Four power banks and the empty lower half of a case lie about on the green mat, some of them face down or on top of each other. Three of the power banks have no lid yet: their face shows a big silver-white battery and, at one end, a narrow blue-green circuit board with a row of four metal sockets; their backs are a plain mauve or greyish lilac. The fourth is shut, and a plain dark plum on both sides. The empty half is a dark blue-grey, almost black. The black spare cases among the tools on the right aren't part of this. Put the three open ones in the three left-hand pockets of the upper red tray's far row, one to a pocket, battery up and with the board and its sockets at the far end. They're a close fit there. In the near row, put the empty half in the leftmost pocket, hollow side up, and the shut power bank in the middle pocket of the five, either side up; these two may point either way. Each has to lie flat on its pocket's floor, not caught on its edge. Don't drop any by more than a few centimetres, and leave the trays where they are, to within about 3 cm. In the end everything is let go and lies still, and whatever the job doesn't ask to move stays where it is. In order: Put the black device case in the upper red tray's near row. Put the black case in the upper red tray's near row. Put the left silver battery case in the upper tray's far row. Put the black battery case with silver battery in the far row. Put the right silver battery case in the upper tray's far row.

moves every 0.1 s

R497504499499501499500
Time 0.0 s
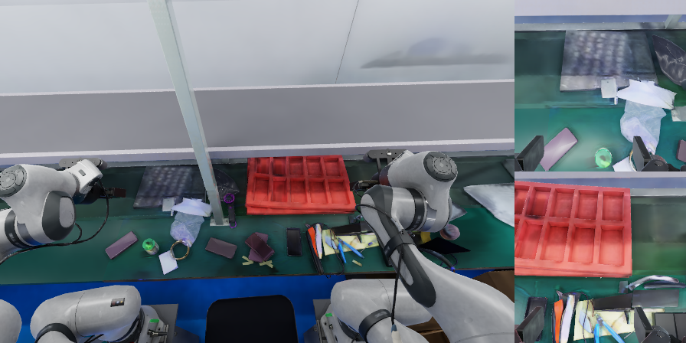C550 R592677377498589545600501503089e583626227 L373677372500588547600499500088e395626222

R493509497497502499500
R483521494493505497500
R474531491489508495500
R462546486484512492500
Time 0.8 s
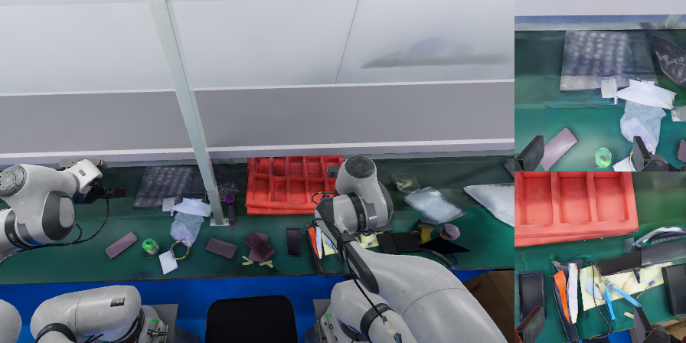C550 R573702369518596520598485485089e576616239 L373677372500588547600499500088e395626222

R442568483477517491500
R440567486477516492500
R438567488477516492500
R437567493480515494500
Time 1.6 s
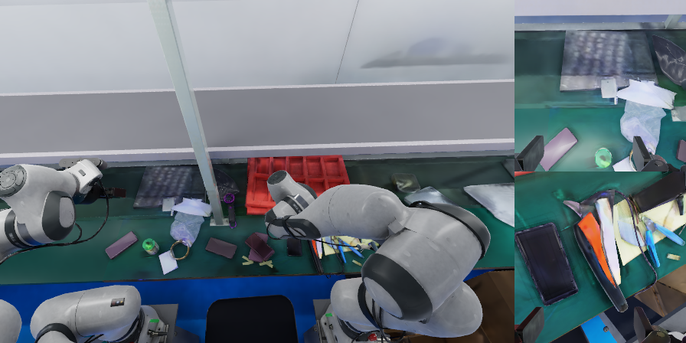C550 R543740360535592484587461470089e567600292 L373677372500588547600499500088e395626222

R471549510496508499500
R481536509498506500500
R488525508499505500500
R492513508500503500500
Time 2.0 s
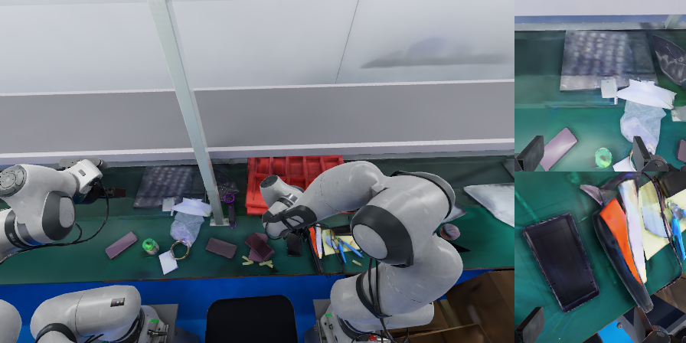C550 R538752360535591478585460467089e568603312 L373677372500588547600499500088e395626222

R495505508
R497500508
R499498508
R500498507
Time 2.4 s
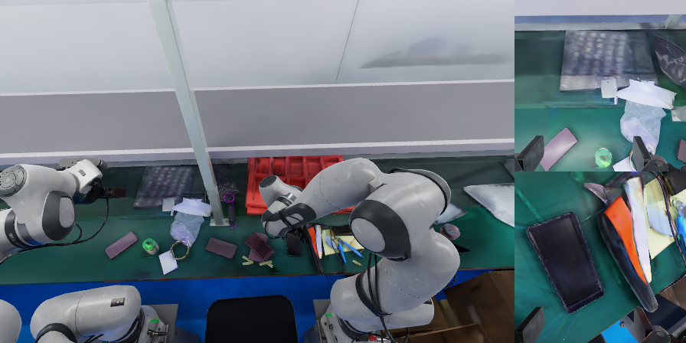C550 R537753361534591477585460466089e568604315 L373677372500588547600499500088e395626222

R500498507
R500499505
R500499503
hold
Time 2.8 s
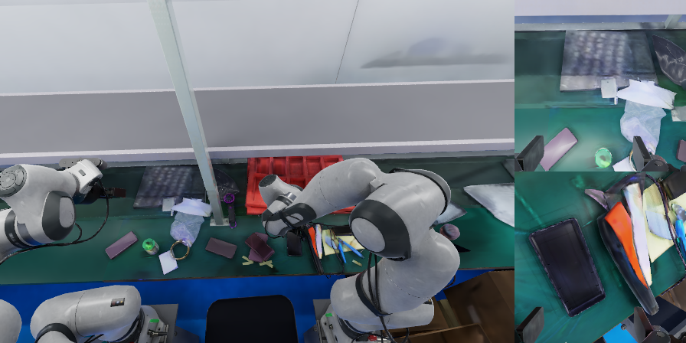C550 R537752362534591478585460465089e568604315 L373677372500588547600499500088e395626222

hold
hold
Re508501506
Re519503513
Re530505520
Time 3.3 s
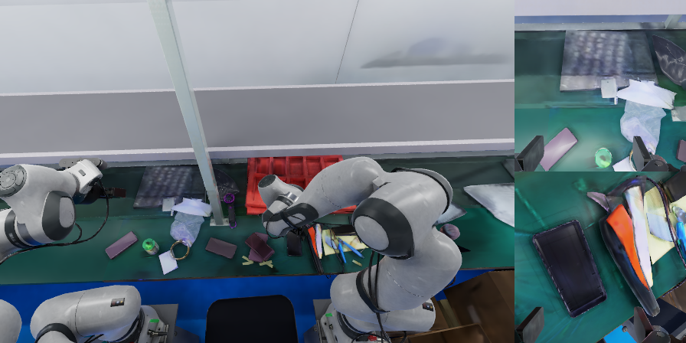C550 R537752363535592480585460465089e571604316 L373677372500588547600499500088e395626222

R502501498e538508526
R502501497e542511529
R499500497e545514530
R496498499e545517530
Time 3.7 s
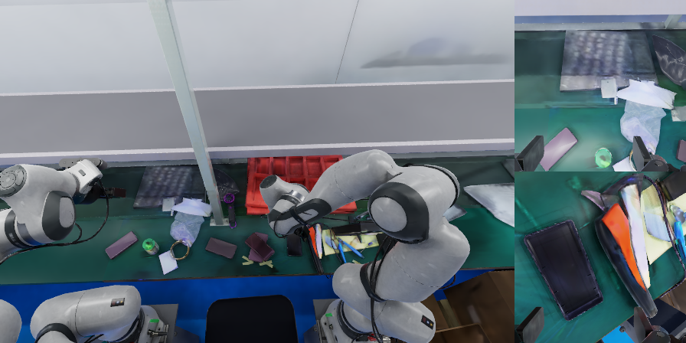C550 R538753362535591479584459465089e581607324 L373677372500588547600499500088e395626222

R495497501e545519528
R496497502e544521526
R498498501e542523525
Re541524523
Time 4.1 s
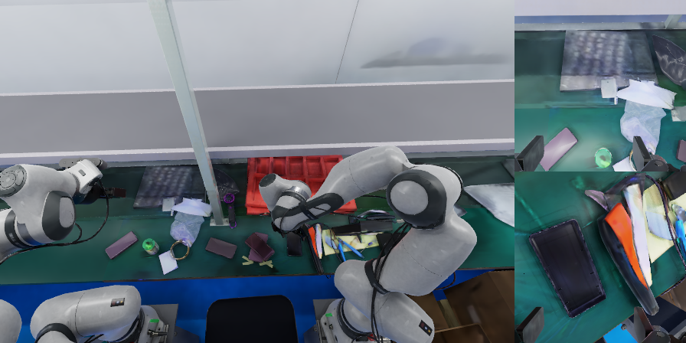C550 R537752363534591478585460465089e593613332 L373677372500588547600499500088e395626222

Re539526522
Re537528522
Re535530521
Re534533520
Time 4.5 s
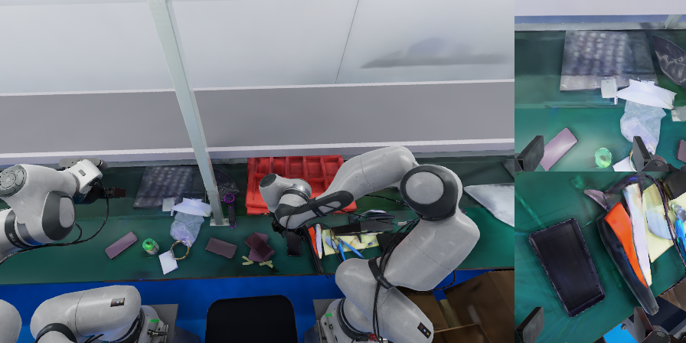C550 R537752362534591478585460465089e604621338 L373677372500588547600499500088e395626222

Re533535520
Re532537519
Re530539518
Re529541517
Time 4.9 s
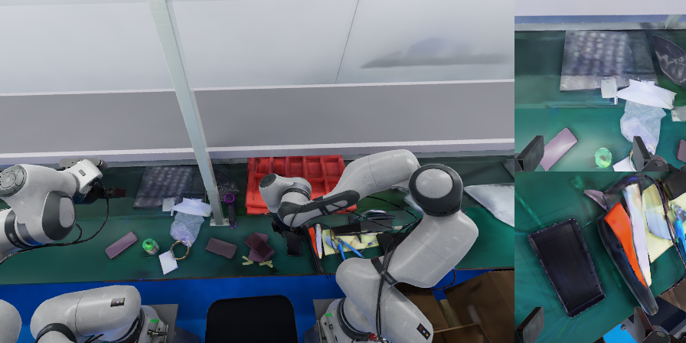C550 R537752362535591478585460465089e613631344 L373677372500588547600499500088e395626222

Re527542516
Re525544515
Re523545514
Re521546513
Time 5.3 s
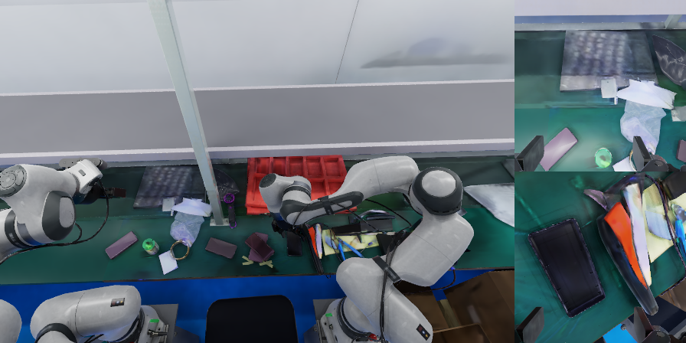C550 R537753362535591478585460465089e620643349 L373677372500588547600499500088e395626222

Re519547512
Re517548511
Re515549509
Re512550508
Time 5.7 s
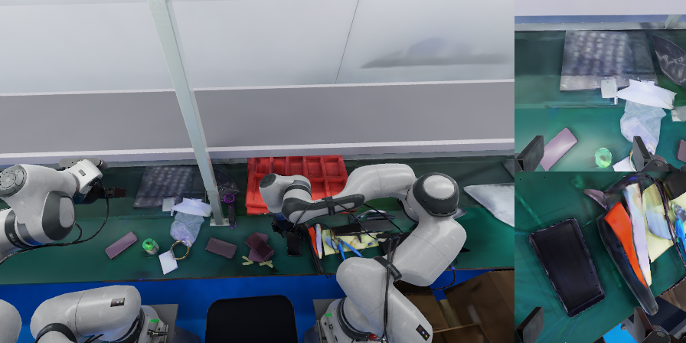C550 R537753362535591478585460465089e625657352 L373677372500588547600499500088e395626222

Re509541506
hold
hold
R502499502
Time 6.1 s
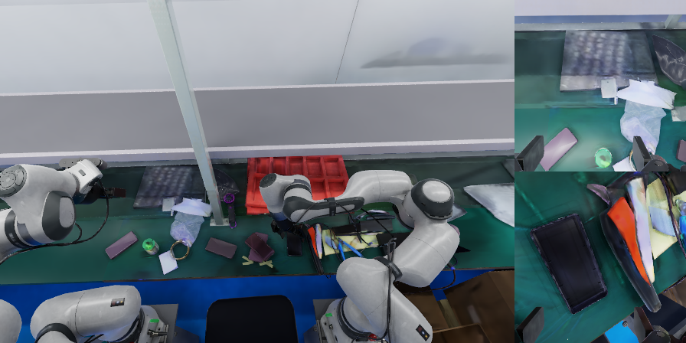C550 R536753361533592477585461465089e628667353 L373677372500588547600499500088e395626222

R503498503
R503498503
R503498502
R503499502
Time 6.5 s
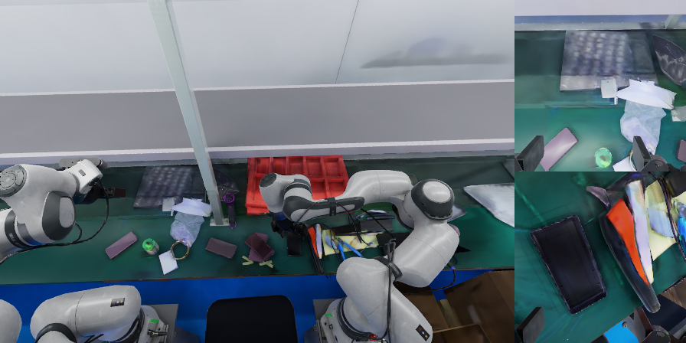C550 R537753362533592477585461465089e628667353 L373677372500588547600499500088e395626222

R502500501
R502500501
R502500501
hold
hold
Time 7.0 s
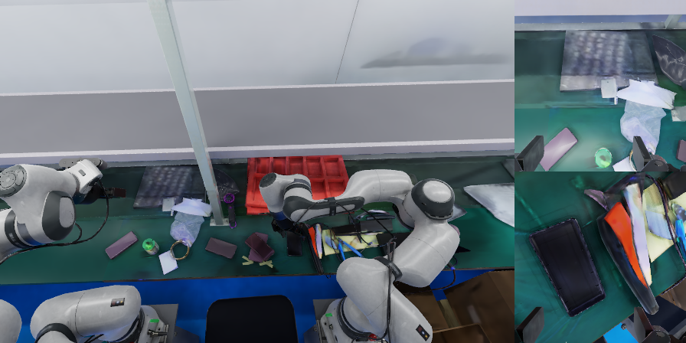C550 R537752362534591478585460465089e627666353 L373677372500588547600499500088e395626222

hold
R499501498
R498501498
R498501498
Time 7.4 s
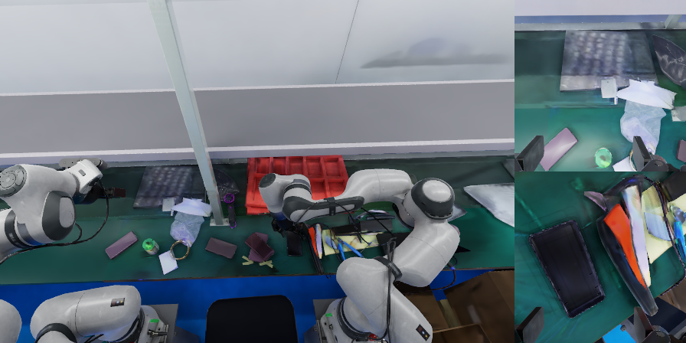C550 R537752363535591479584460465089e627665353 L373677372500588547600499500088e395626222

R499501498
R499501498
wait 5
R500503500498499503500
R500504500496497505500
R501509502491492513500
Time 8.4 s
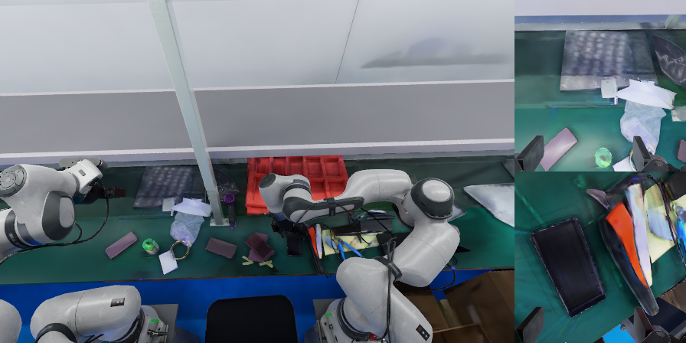C550 R537753362534591478586460467089e628666352 L373677372500588547600499500088e395626222

R502513504486488519500
R503518505480484527500e535526473
R502522505476481533500e535532472
R500527507476485533500
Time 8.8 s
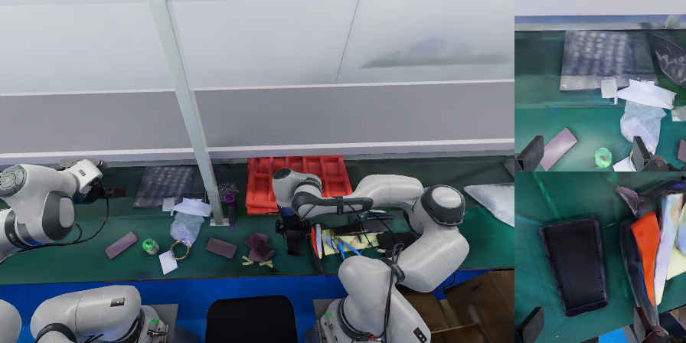C550 R540758364519592466596476488089e635669347 L373677372500588547600499500088e395626222

R497529509478490532500
R492530507483495525500e511529491
R487530504488498518500e502519500
R487524502493498511500
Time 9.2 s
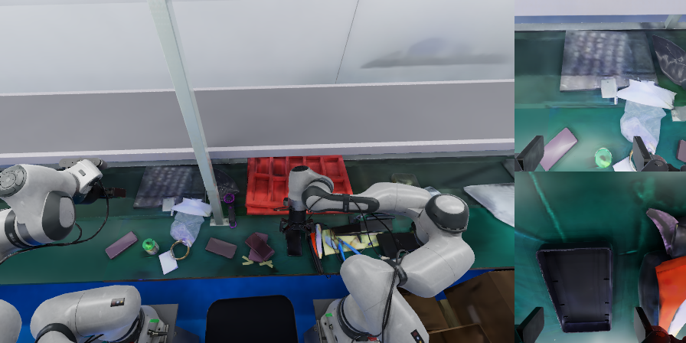C550 R541768367500588452600496494089e641676342 L373677372500588547600499500088e395626222

R489517501496498506500
R490508501498497504500e492496509
R491503500498497503500e492495508
R493501500499497502500
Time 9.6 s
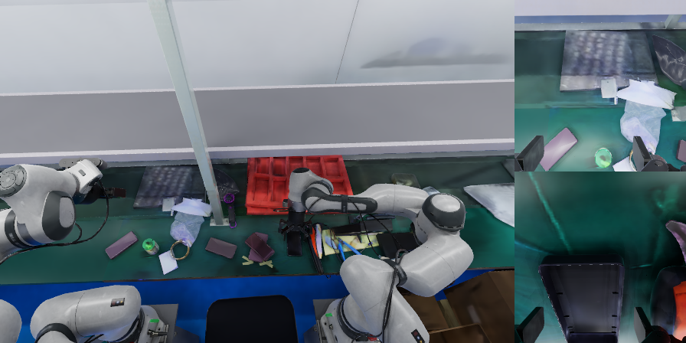C550 R539771367497587451600500494089e640676343 L373677372500588547600499500088e395626222

R497500500
R498500500
R498500499
R498500500
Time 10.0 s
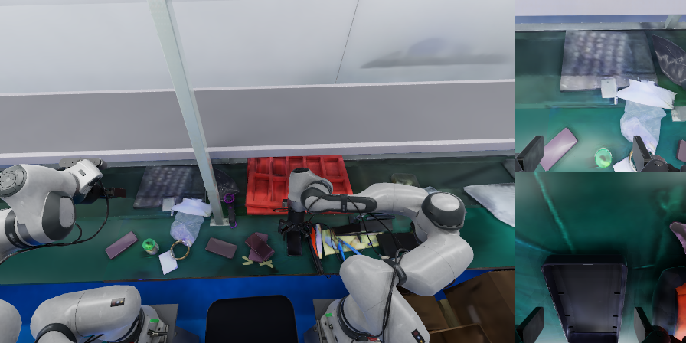C550 R539771367497587450600500495089e639675343 L373677372500588547600499500088e395626222

R498500500
hold
hold
hold
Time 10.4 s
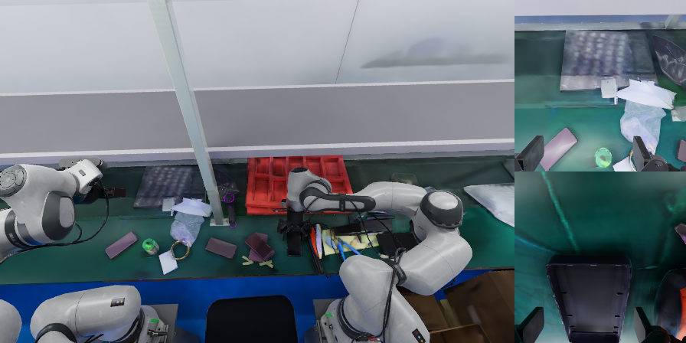C550 R538771367498587450600500497089e639675344 L373677372500588547600499500088e395626222

hold
hold
R500500500500501500460
R500500500500501500460
R500500500500500500460
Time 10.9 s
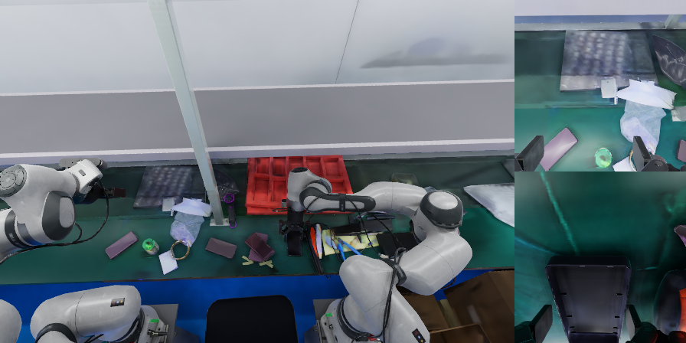C550 R538771367498587450600500496072e639675344 L373677372500588547600499500088e395626222

R500500499500500500460
R500500499500500500460
R500500499500500500460
R500500499500500500460
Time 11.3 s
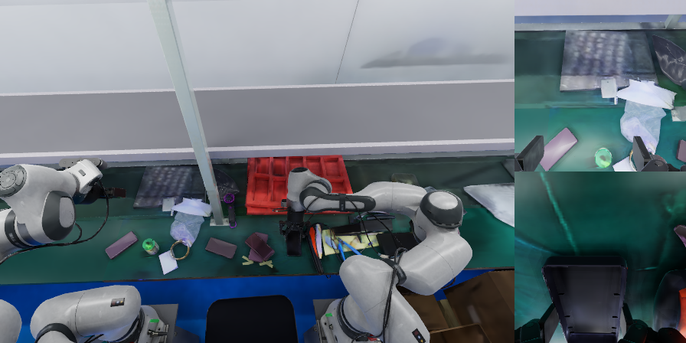C550 R538771367498587450600500496065e639674344 L373677372500588547600499500088e395626222

R500500499500500500460
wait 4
R500494499
R500487499
R501470495499499499490
R502454491498497498490e499473496
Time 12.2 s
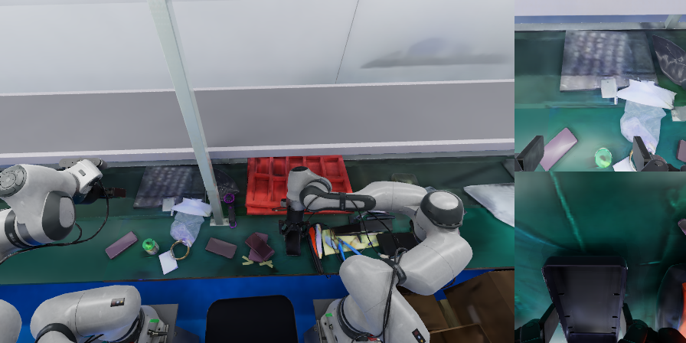C550 R537768366497586449600502496065e638673344 L373677372500588547600499500088e395626222

R504449490501482497490e491468504
R507452492505469497490
R505465496508455499490
R501476501509447501490
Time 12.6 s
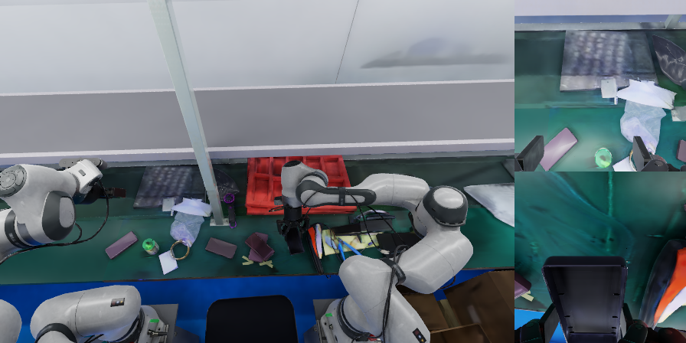C550 R536756363509588453597504525065e635667346 L373677372500588547600499500088e395626222

R500484507509444504490
R500488514509443506490
R502489519508444508490
R502488523507445509490
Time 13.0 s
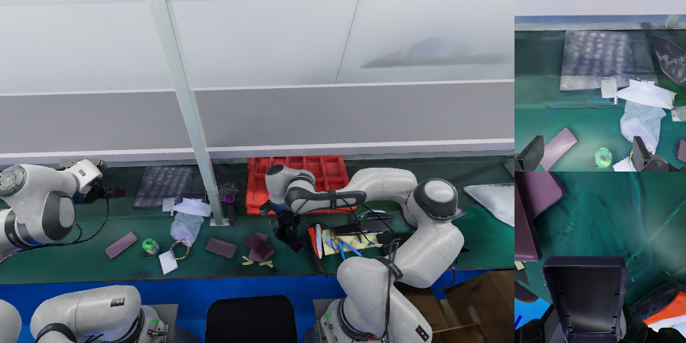C550 R533753364523592468567509574065e629664351 L373677372500588547600499500088e395626222

R502488528507445508490
R500487531506445506490
R497487535507446503490
R494487538508447501490
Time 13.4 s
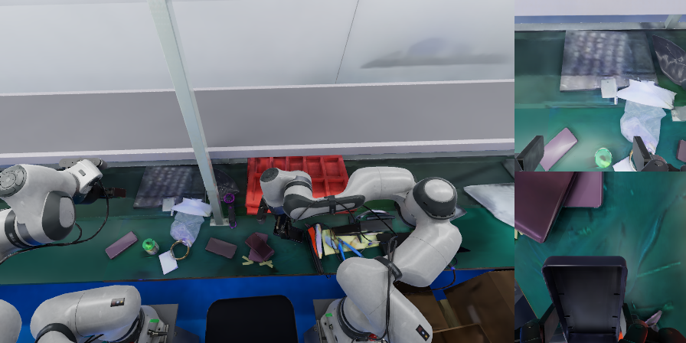C550 R531751371527595486516510598065e627663353 L373677372500588547600499500088e395626222

R492488543509448499490
R491489546510449498490
R490489551512451498490
R489489554514452499490
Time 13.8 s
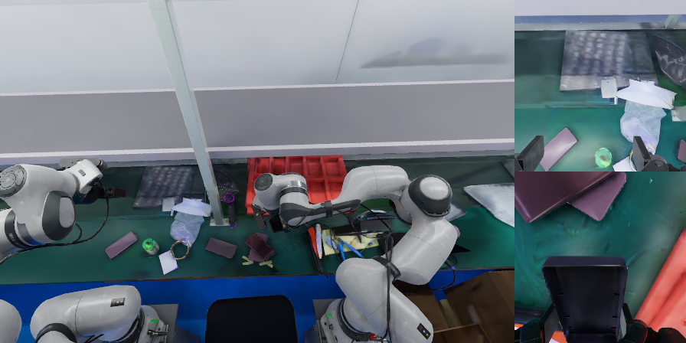C550 R527750382527596508464503593065e624662355 L373677372500588547600499500088e395626222

R484491562514454500490
R480494567513456501490
R476500577512459500490
R473506587511461499490
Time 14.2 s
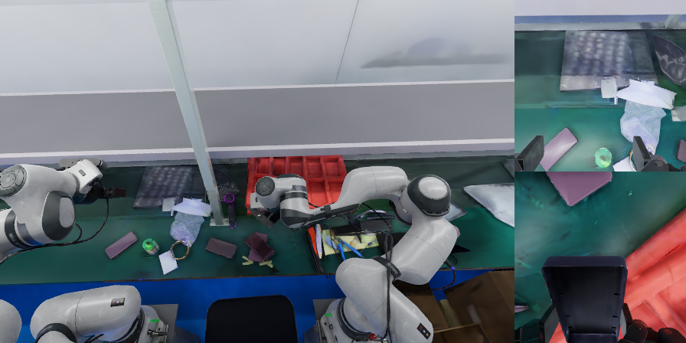C550 R520750399517594529425493566065e623663355 L373677372500588547600499500088e395626222

R468511596512463497490
R462515600512465496490
R459515592512468494490
R459514583511470492490
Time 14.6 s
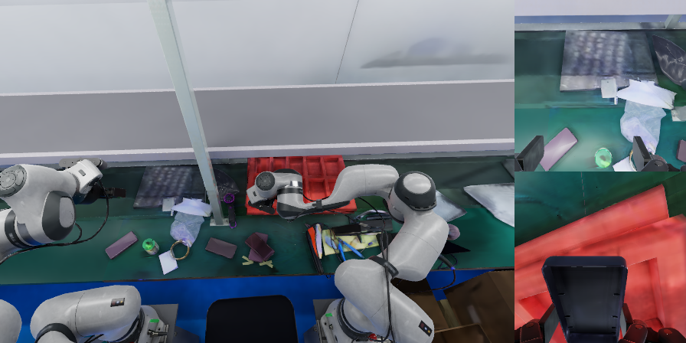C550 R511755423507590543406492533065e617665359 L373677372500588547600499500088e395626222

R466511566507473491490
R473509553504477491490
R483510537502485494490
R491513526502491497490
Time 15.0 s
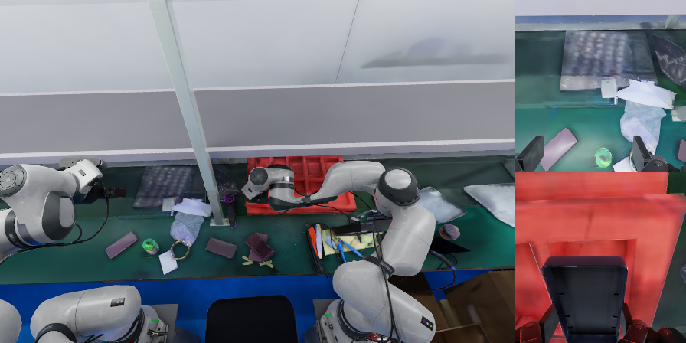C550 R503757436505588548400500510065e609667363 L373677372500588547600499500088e395626222

R496512517502496499490
R498510512
R497507510
R496505509
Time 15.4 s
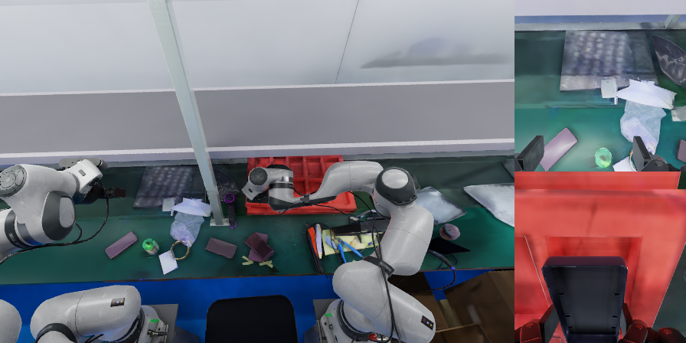C550 R503759438505587549400502507065e607667364 L373677372500588547600499500088e395626222

R496505508
R497505507
R497505504
R498503502
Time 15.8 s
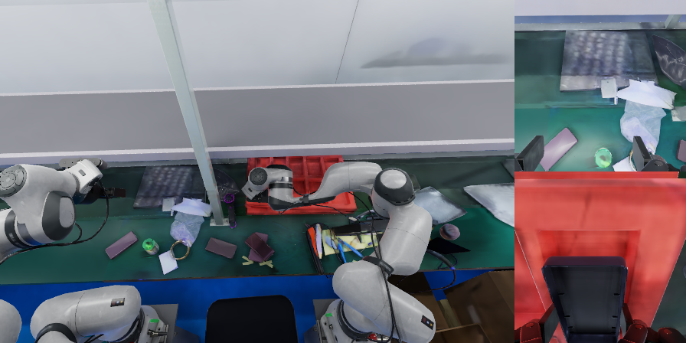C550 R502760440504587549400501507065e607669364 L373677372500588547600499500088e395626222

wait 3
R501498499
R501498499
R501498499
R501498499
R501498499
R501498499
R501498499
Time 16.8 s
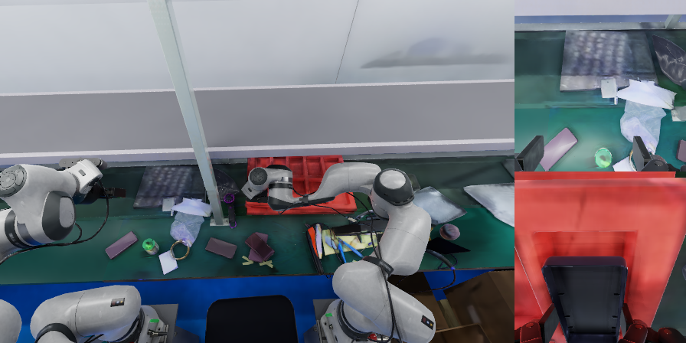C550 R502760440504587549400500507065e607670365 L373677372500588547600499500088e395626222

R501498499
R501498499
R501498499
R501498499
R501498499
R501498500
R502499500
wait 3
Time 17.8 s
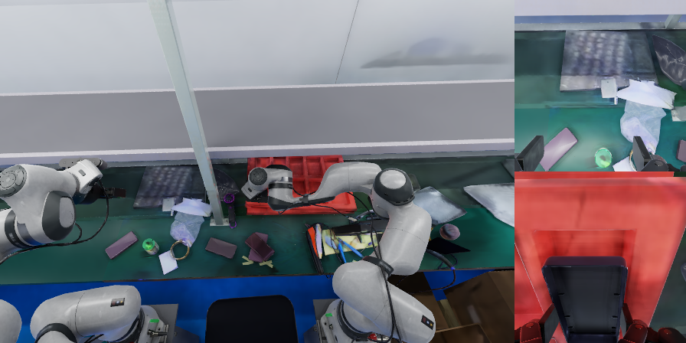C550 R502760440504587550400500507065e607669364 L373677372500588547600499500088e395626222

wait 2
R501503499
R502505498
R502508498
R502510498
R502508499
R501506499
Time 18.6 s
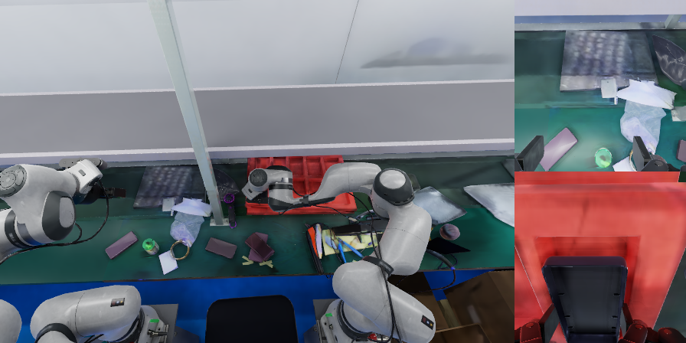C550 R502761439504587549400501508065e607669364 L373677372500588547600499500088e395626222

R500504500
R499504500
R499503500
R499503500
R499503500
R499503500
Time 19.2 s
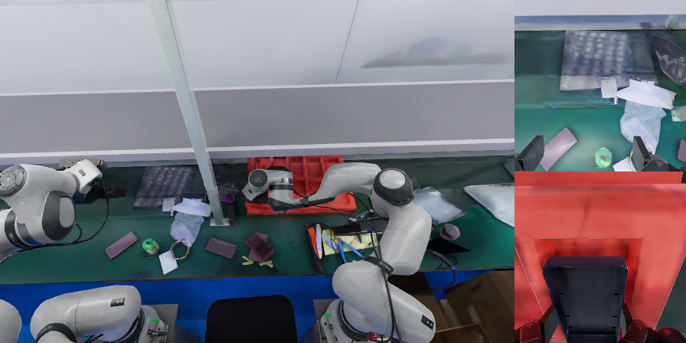C550 R503762439505587550400501508065e607670364 L373677372500588547600499500088e395626222

R499502500
R498501500
R498501500
hold
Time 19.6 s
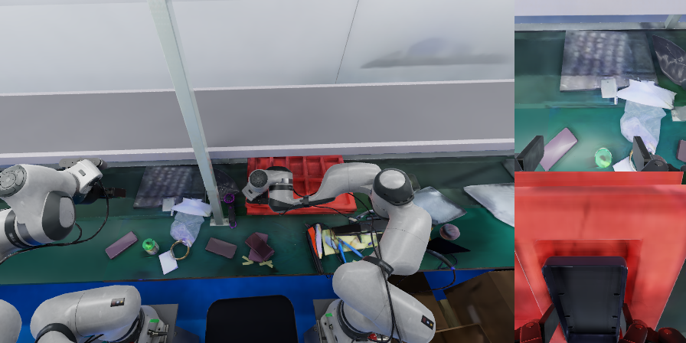C550 R503762439504587550400501507065e607670364 L373677372500588547600499500088e395626222

hold
hold
R499501501500501500524
R499501501500501500524
R499501501500501500524
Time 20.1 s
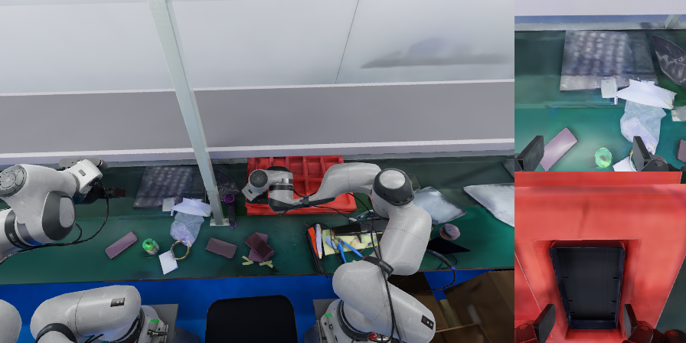C550 R503762439504587550400500508076e607670364 L373677372500588547600499500088e395626222

R499501500499500500517
R499501500499500500509
hold
hold
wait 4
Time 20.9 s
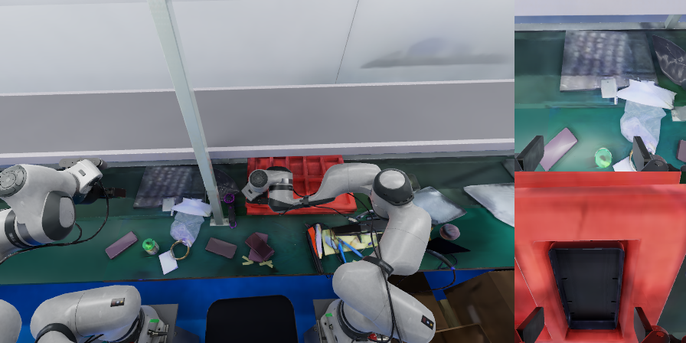C550 R502762439504587549400500508089e607670364 L373677372500588547600499500088e395626222

hold
R502497495
R504495489
R510490474500498499500
R516485458500497498500
R527480437500491494500
R537477423500486490500
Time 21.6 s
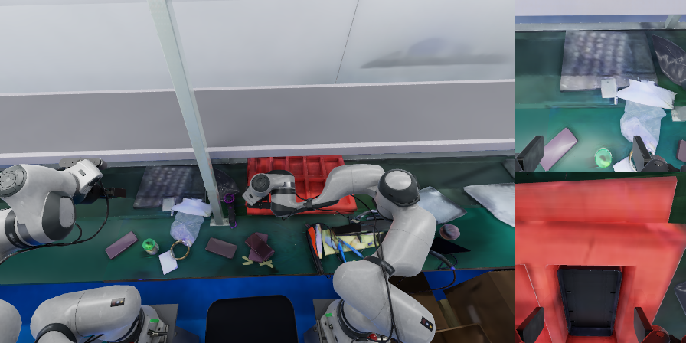C550 R502760429501587548400500502089e612668362 L373677372500588547600499500088e395626222

R540475410499481487500
R539476404498477485500
R527478401495472487500
R515480401493469489500
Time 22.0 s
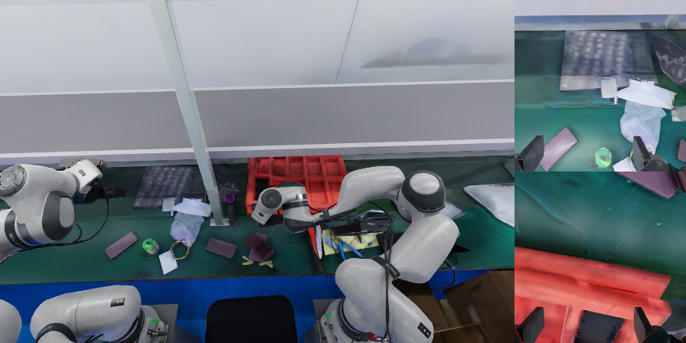C550 R508755403497590544403508478089e622659355 L373677372500588547600499500088e395626222

R499483405489467492500
R487485409487467495500
R482487419487469497500
R480488427488471498500
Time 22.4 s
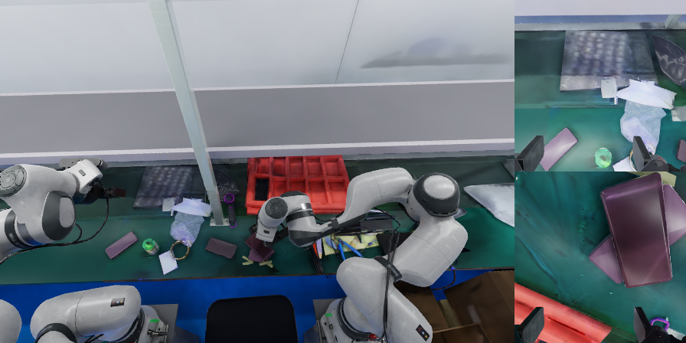C550 R503751377489595529415506447089e625655351 L373677372500588547600499500088e395626222

R483492440490475499500
R485495449491479500500
R490500464493485500500
R493503475495490500500
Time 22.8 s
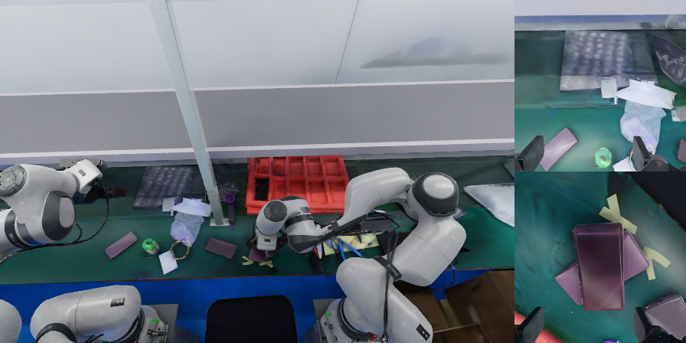C550 R499750364486597518426502432089e624655352 L373677372500588547600499500088e395626222

R497503485497494500500
R499502490498496501500
R501502492498497501500
R501501493
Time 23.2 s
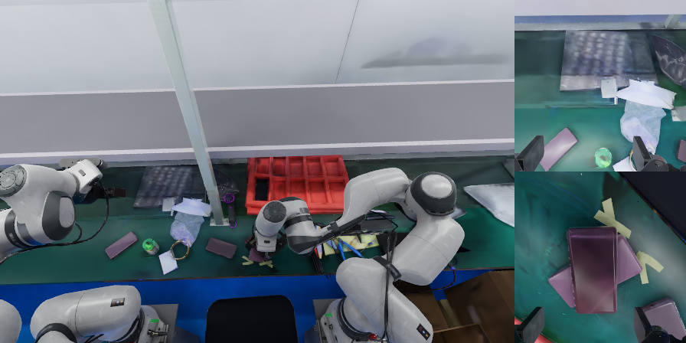C550 R498751362485598517428501430089e624655352 L373677372500588547600499500088e395626222

R501501493
R501500494
R502500494
R503500496
